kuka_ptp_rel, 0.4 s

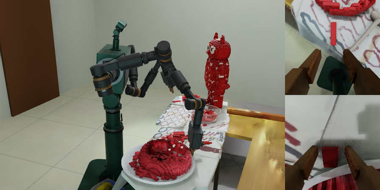R joints 20 96 41 75 56 61 -57, 498 -511 18, -11 -1 -99, 7 -100 0, 36. L joints -106 -132 135 -120 62 134 -23, 411 233 96, 30 13 -94, 37 -93 -1, 28. Base. Camera 339 -1841 816, -7 94 -34, 100 7 0

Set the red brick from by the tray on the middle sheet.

R: PTP_REL {A1 -0.37, A2 -0.09, A3 0.14, A4 0.02, A5 0.27, A6 -0.20, A7 -0.10}
R: GRIP(16.8)
